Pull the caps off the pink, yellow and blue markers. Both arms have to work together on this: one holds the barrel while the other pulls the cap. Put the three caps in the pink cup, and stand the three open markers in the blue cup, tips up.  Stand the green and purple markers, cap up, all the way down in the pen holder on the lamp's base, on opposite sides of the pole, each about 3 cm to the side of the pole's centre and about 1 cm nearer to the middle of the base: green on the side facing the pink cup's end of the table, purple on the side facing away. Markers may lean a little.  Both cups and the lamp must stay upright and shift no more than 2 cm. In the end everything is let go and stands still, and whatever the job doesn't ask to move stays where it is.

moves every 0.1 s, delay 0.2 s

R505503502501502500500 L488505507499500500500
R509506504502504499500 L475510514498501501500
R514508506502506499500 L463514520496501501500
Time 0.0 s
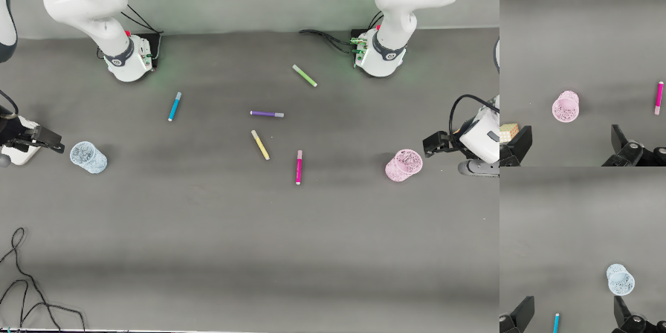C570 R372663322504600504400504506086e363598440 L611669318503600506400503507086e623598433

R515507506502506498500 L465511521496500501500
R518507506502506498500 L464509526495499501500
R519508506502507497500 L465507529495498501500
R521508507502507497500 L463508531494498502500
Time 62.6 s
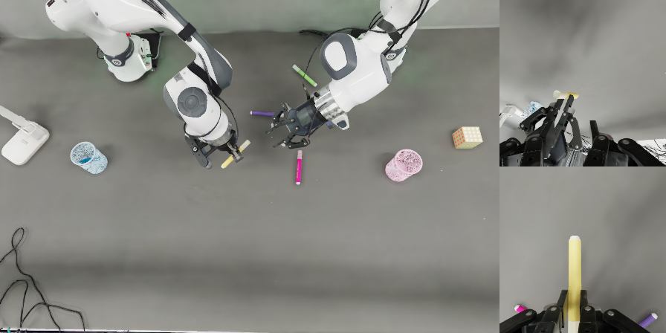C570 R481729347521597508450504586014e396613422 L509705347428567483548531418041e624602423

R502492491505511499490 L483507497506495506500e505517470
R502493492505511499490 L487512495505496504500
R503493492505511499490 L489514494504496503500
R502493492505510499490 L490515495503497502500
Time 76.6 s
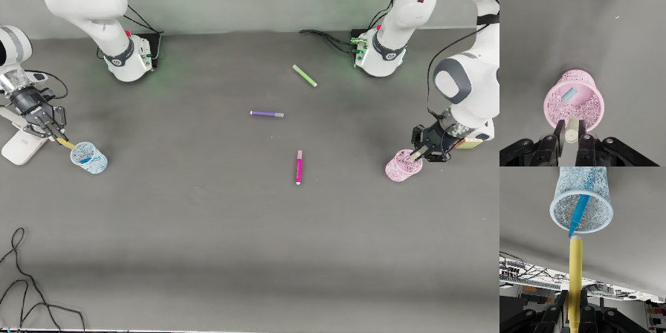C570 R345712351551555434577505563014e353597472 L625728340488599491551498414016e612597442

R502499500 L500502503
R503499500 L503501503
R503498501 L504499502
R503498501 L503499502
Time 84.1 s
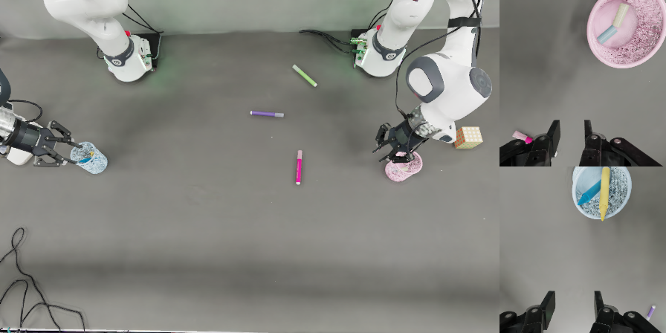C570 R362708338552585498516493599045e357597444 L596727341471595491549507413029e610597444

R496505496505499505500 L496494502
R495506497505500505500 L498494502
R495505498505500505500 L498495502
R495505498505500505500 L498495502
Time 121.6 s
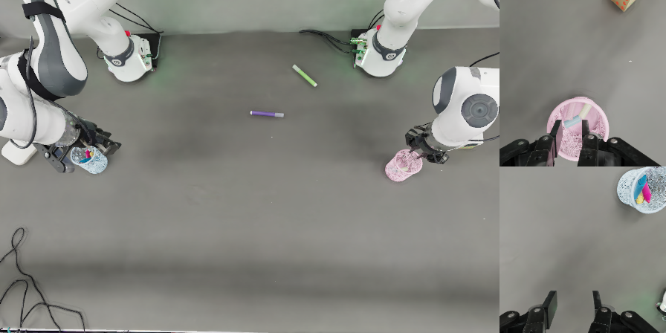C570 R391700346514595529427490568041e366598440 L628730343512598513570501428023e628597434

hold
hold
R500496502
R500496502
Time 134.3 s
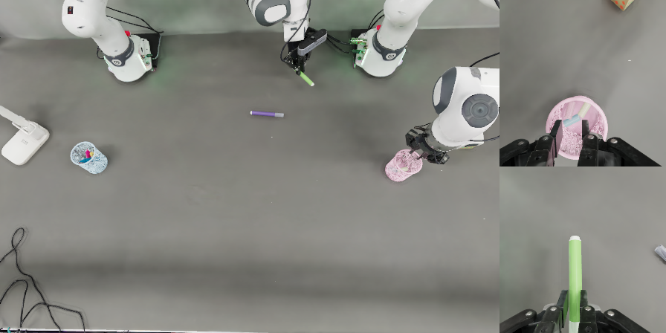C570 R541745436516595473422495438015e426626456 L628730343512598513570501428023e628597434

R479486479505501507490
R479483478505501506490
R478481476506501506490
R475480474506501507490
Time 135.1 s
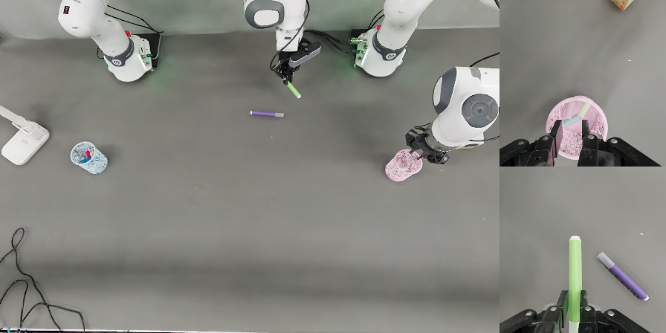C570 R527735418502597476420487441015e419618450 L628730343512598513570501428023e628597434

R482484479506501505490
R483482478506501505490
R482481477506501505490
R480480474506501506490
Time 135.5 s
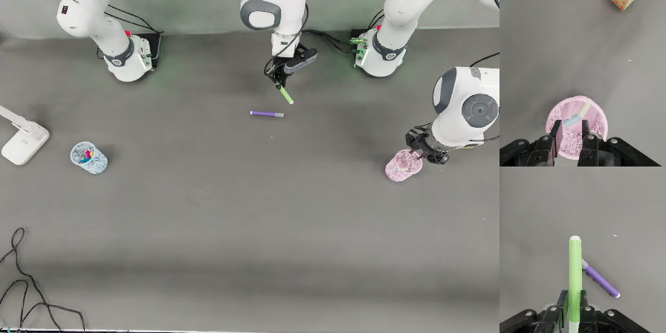C570 R519730409495597478420483442015e415616447 L628730343512598513570501428023e628597434

R486483478505501505490
R487481476506501505490
R487481474506501505490
R485479471506501506490
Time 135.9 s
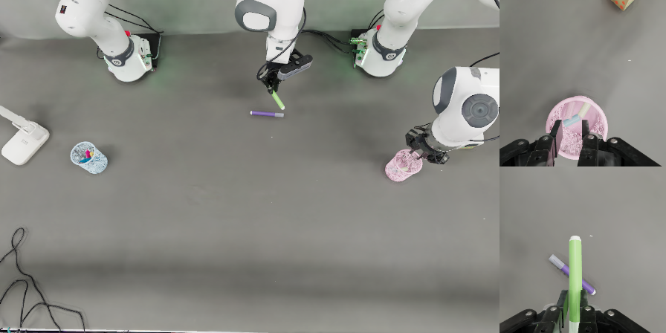C570 R512724401488597480420479444015e412613445 L628730343512598513570501428023e628597434

R490482475505501504490
R489482474506501504490
R488481473506501505490
R485479470506501506490
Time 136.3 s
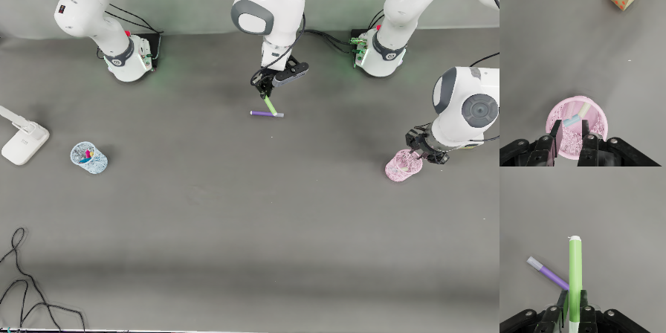C570 R505719393482597482420475445015e410613443 L628730343512598513570501428023e628597434

R491482475506501504490
R491482474506501504490
R490482473506501504490
R487481470506501505490
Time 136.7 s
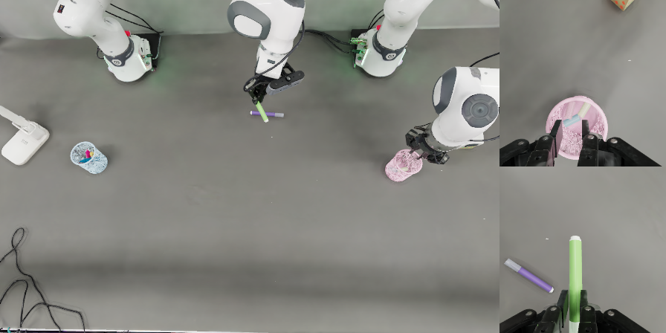C570 R498713384475596485421471446015e409613441 L628730343512598513570501428023e628597434

R493485475506501503490
R493485473506501504490
R492485471506501504490
R490484468506501505490
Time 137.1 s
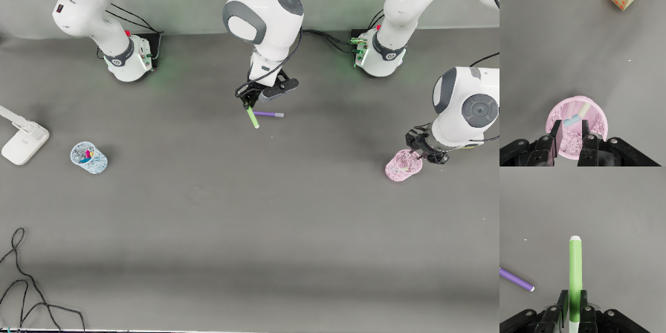C570 R491706376469594487421467448015e408613438 L628730343512598513570501428023e628597434

R496489472506500504490
R496490470506500504490
R495489468506501504490
R492487464506501505490
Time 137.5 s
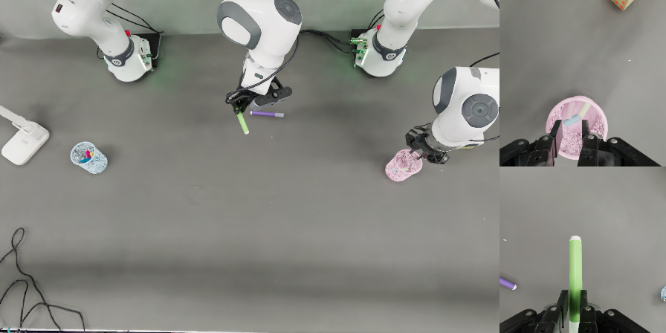C570 R484700368463592490422464449015e408614436 L628730343512598513570501428023e628597434

R496490469505500504490
R496489467505500504490
R494489467504500505490
R492487464504500506490
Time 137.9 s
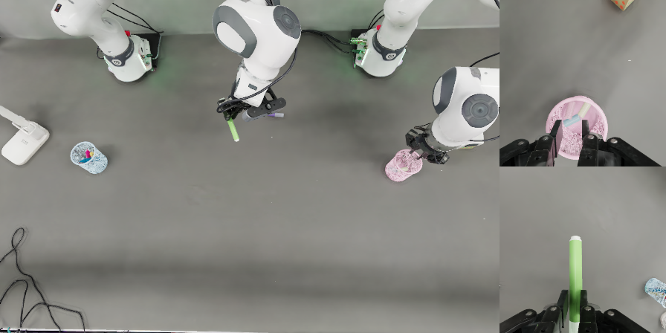C570 R477694360458590494423461450015e410616432 L628730343512598513570501428023e628597434

R495490467504500504490
R497491468503499504490
R498493471503499504490
R499495474502498504490
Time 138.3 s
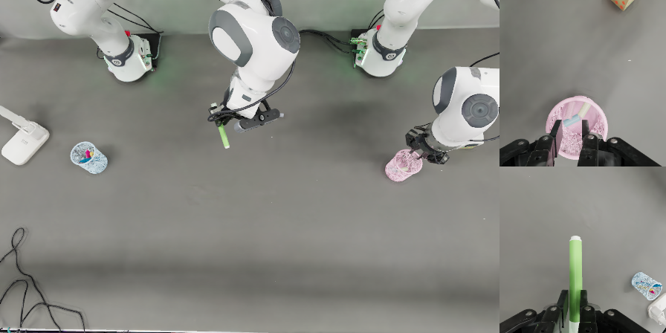C570 R472689352453588498424458451015e412621428 L628730343512598513570501428023e628597434

R501496476502498503490
R502498478502498502490
R503499481502498502490
R503500483501497502490
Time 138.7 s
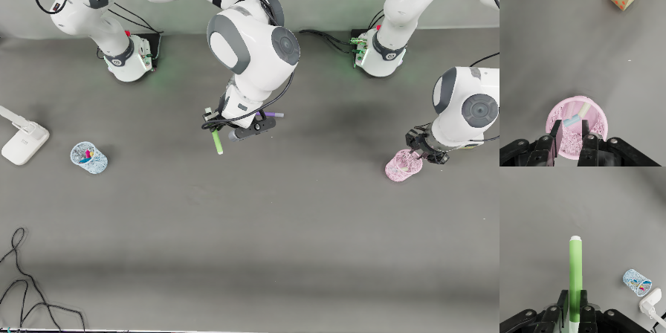C570 R468686347450586500424456451015e414625424 L628730343512598513570501428023e628597434

R504501484501497502490
R504502485501497502490
R503501485502497501490
R504503486501497501490
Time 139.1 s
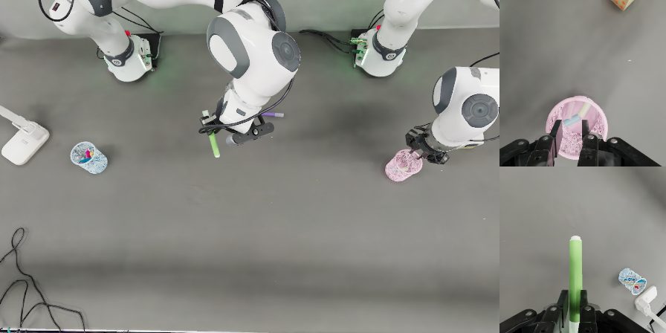C570 R467684344448585501425455452015e416629421 L628730343512598513570501428023e628597434

R505504488501497500490
R506505490501497500490
R506505493501497500490
R506505493501497500490
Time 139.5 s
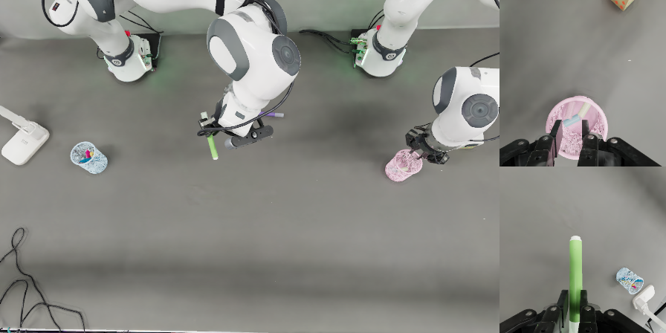C570 R466683342447585502425455452015e417632419 L628730343512598513570501428023e628597434

R506506494501497500490
R506505494501497500490
R506503495
R505499496
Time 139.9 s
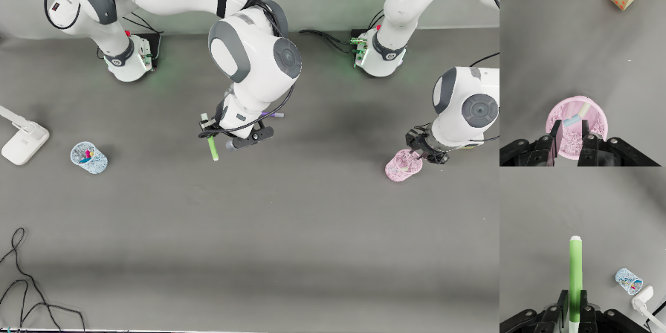C570 R466684341447585502426455450015e418633419 L628730343512598513570501428023e628597434

R504495498
R502494500
R500495501
R499498501
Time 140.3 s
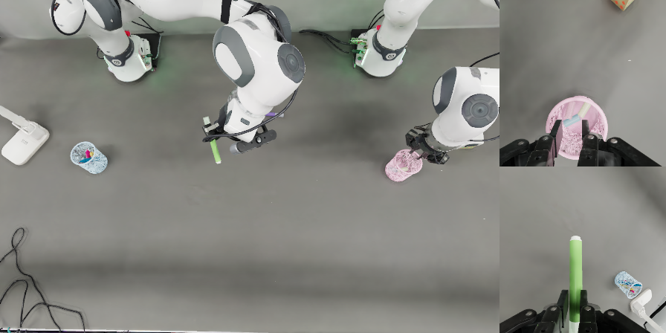C570 R468685340447585501427454449015e419637417 L628730343512598513570501428023e628597434

R498500502
R498501502
R499501502
R499501503
R499501503
R499501503
R500500503
R500499502
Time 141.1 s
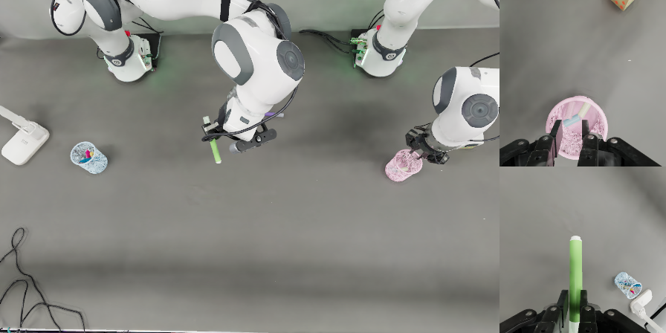C570 R468684340447585501427455449015e419637417 L628730343512598513570501428023e628597434

R500499502
R501499502
hold
hold
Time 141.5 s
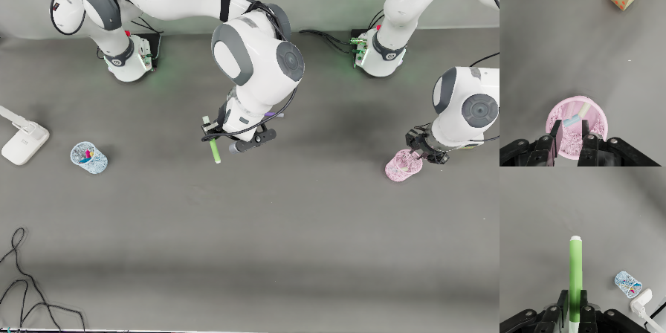C570 R467684340447585501427455449015e419636417 L628730343512598513570501428023e628597434

R502501500
R502501499
R502501499
R493504493500501501490e499501497
R466512478503503504490e491500489
R424523456507506508490e479497478
R371536436512510512490e464495465
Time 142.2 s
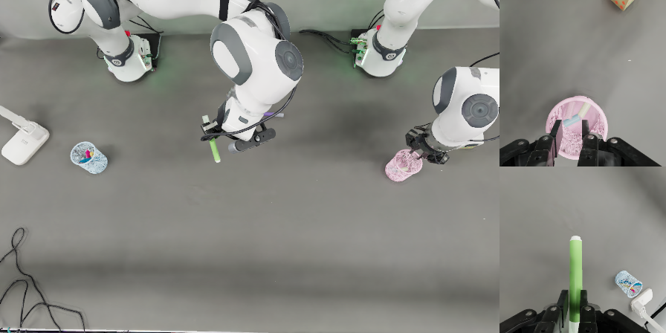C570 R467685340447585502427455449015e418636417 L628730343512598513570501428023e628597434

R388529445510508510490e468495471
R353535448515510511490e457492467
R398521471510506508490e471492481
R359526479516508510490e459489478
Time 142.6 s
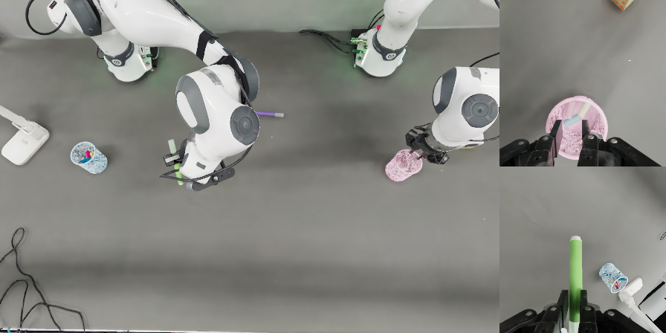C570 R437694325441579516426454451015e410635409 L628730343512598513570501428023e628597434

R398516490511505508490e471491487
R348526500519509509490e455489481
R388518504514506506490e466491487
R342526523522511505490e449490484
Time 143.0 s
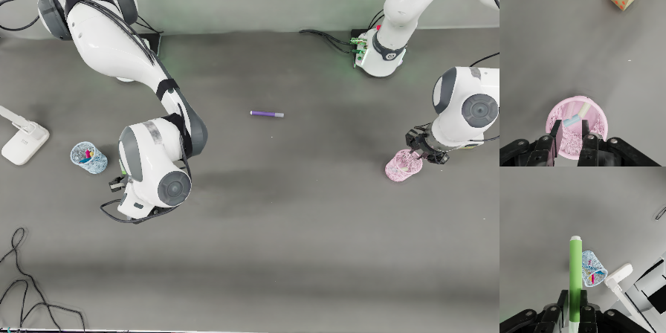C570 R399703318438571534424456452015e399634401 L628730343512598513570501428023e628597434

R386517521516507503490e463491490
R349523546522511501490e448489490
R394514537516507501490e463491495
R367518566522511498490e451489497
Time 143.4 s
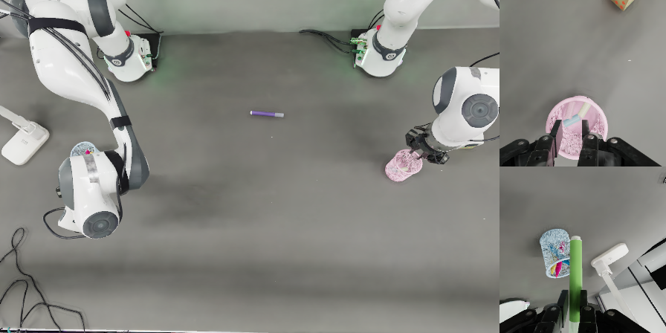C570 R358712324441560555420463453015e385632396 L628730343512598513570501428023e628597434

R409510550516507498490e466491500
R390513577520510495490e455489502
R386514598522512492490e449488505
R414508578517508494490e461490506
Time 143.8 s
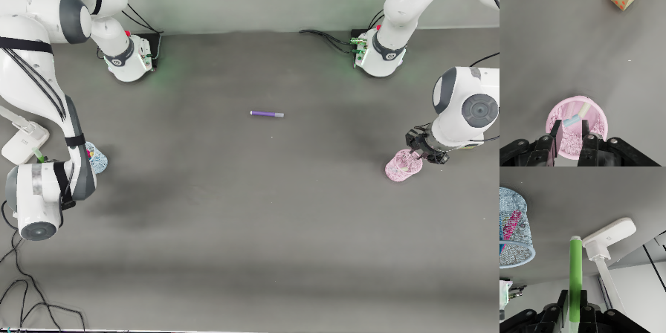C570 R322719341451548573413475458015e371630394 L628730343512598513570501428023e628597434

R421509585516509492490e460490508
R440504576514507491490e467491509
R457499560511504493490e477492509
R474496535507501496490e487493507
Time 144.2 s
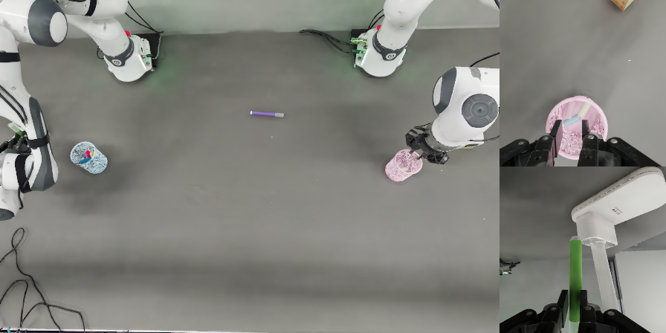C570 R295724369467537587406491468015e358629395 L628730343512598513570501428023e628597434

R486493512503498499490
R494491497501496500490
R495491492500495501490
R495492492501495501490
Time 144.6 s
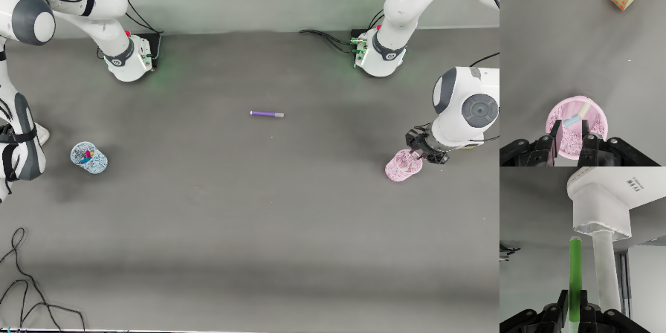C570 R288726383475532591404499474015e353627397 L628730343512598513570501428023e628597434

R494493494501496501490
R494494495501497501490
R496496497
R497498498
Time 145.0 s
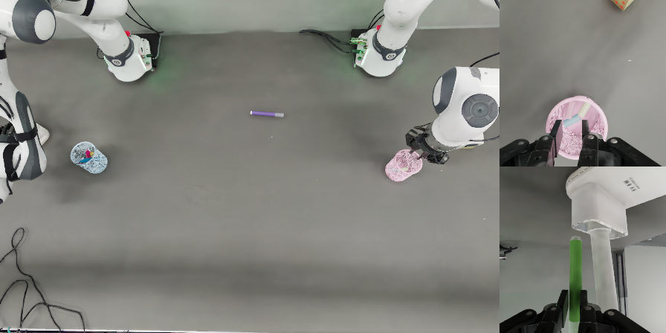C570 R287725382472532591404498471015e353627397 L628730343512598513570501428023e628597434

R499499499
hold
hold
hold
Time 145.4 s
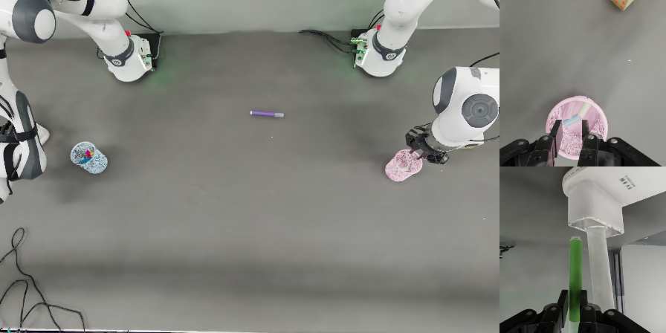C570 R286724381471531590405498470015e353626397 L628730343512598513570501428023e628597434

R495502500
R492504501
R490505502
R488507503
R487509504
R489509503
R491511503
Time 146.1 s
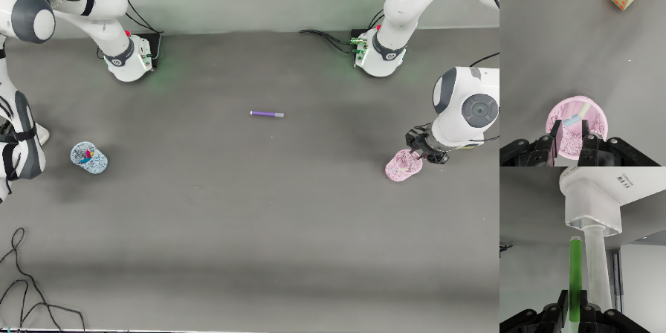C570 R285724382470531590405498469015e353626397 L628730343512598513570501428023e628597434

R493514502
R495513501
R495512501
R496510501
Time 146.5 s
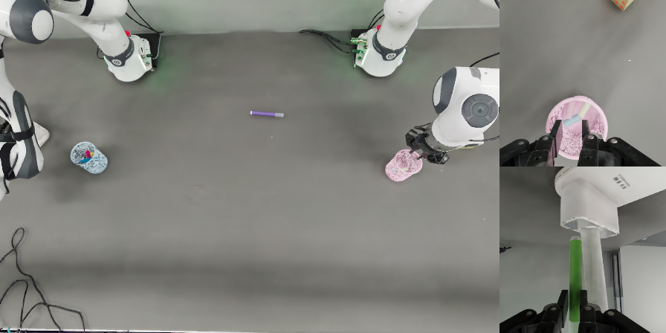C570 R284725382471532590405498470015e352627397 L628730343512598513570501428023e628597434

R496508501
R496507501
R496507500
R496507501
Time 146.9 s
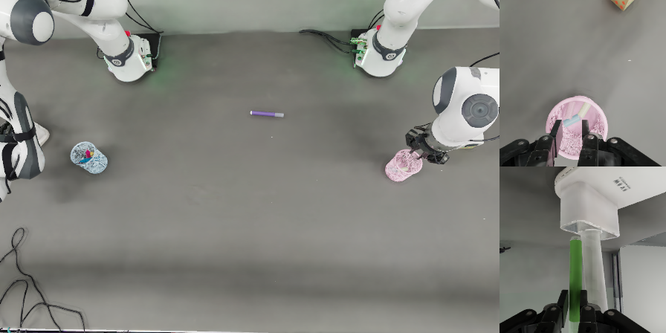C570 R284726382471531590405498469015e352627397 L628730343512598513570501428023e628597434

R497505500
R498503500
R499500498
R499499498
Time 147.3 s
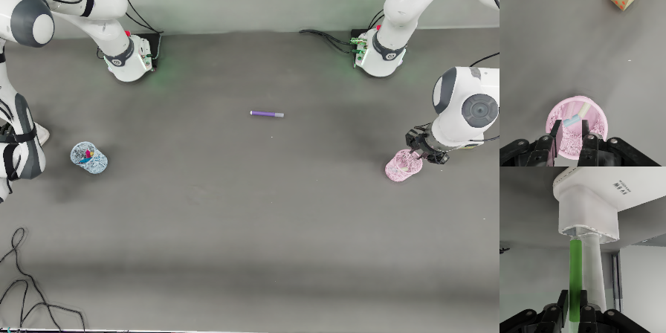C570 R283727383471531590405499470015e352628396 L628730343512598513570501428023e628597434

R500498498
hold
hold
R502500501
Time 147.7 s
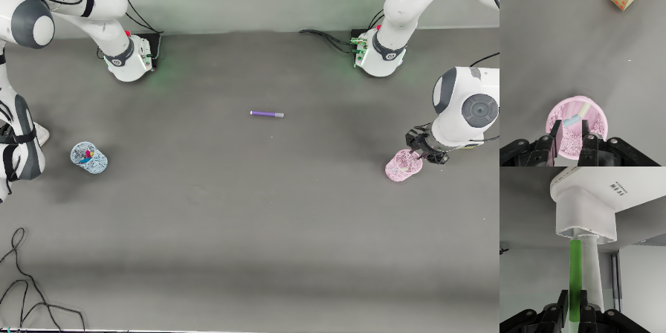C570 R282728382470531590405498470015e352629396 L628730343512598513570501428023e628597434

R502500501
R502500501
R502500501
R502500501
R502500501
R502500501
R502500501
R502500501
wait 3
R501503500
R501506500
R501507500
R500509500499499500490
R499511499
R499511498
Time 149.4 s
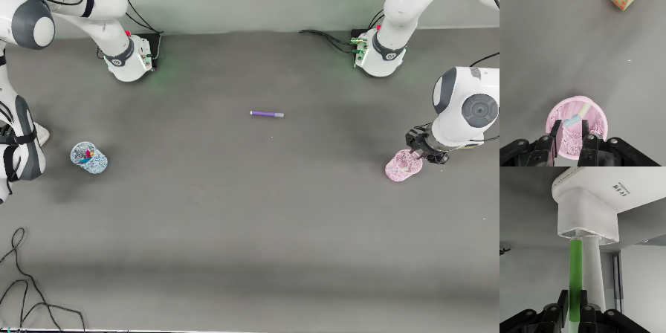C570 R283728383471531591405499470015e352629395 L628730343512598513570501428023e628597434

R499512498
R499513498
R499513498
R498513498
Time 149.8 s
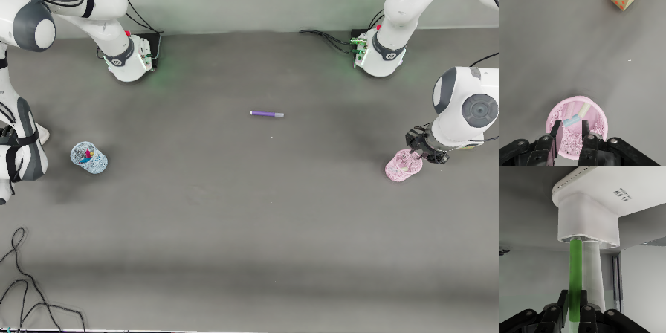C570 R283730383471531591405499470015e352630395 L628730343512598513570501428023e628597434

R498514498
R498513498
R498514497497500500490
R498514497497501500490
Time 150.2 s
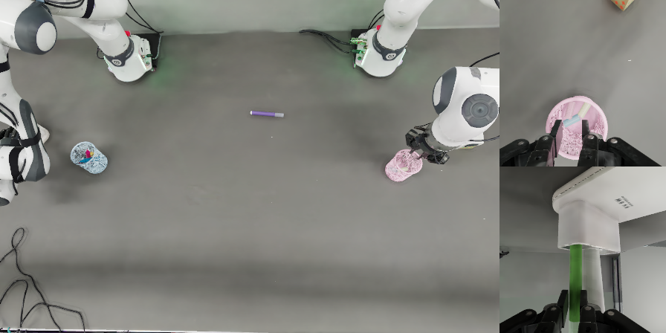C570 R283733383471530591405500469015e351632394 L628730343512598513570501428023e628597434

R498513497497501501490
R497513497497501501490
R496514497497500501490
R496514497497500501490
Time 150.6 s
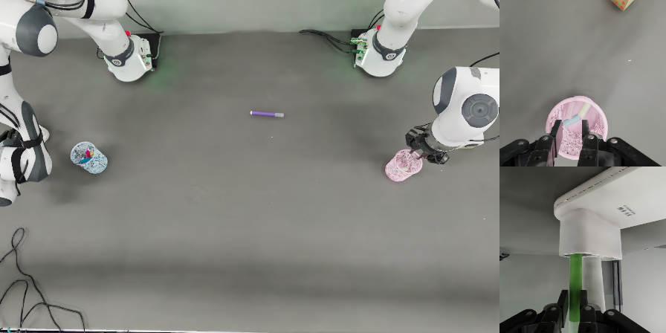C570 R283735383471531591405500469015e351633393 L628730343512598513570501428023e628597434

R496515497497501501490
R497515497
R497513497
R497510497
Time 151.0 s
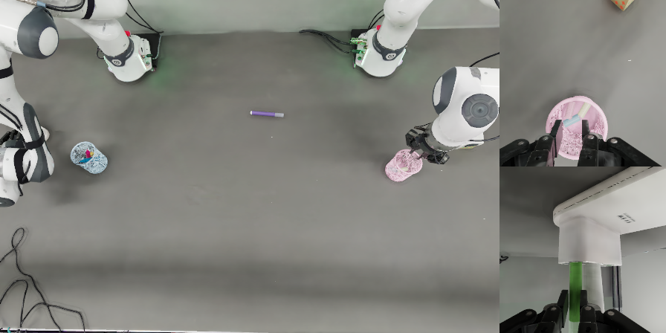C570 R283738383471531590405500469015e351634392 L628730343512598513570501428023e628597434

R497508497
R497506496
R497506496497501500490
R497506496497501500490
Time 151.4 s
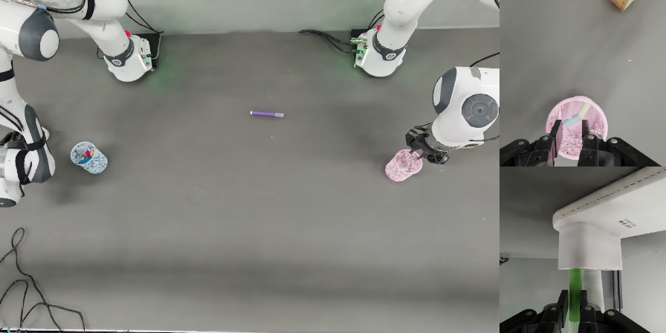C570 R283739383471531591405500469015e351635392 L628730343512598513570501428023e628597434

R497505498
R499504499
R500503499
hold
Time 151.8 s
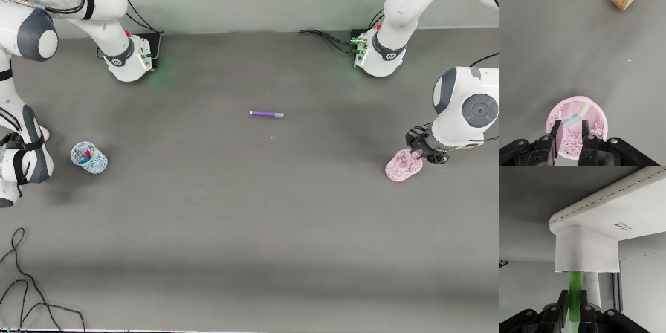C570 R282740383472533590405499470015e350635392 L628730343512598513570501428023e628597434

hold
hold
hold
hold
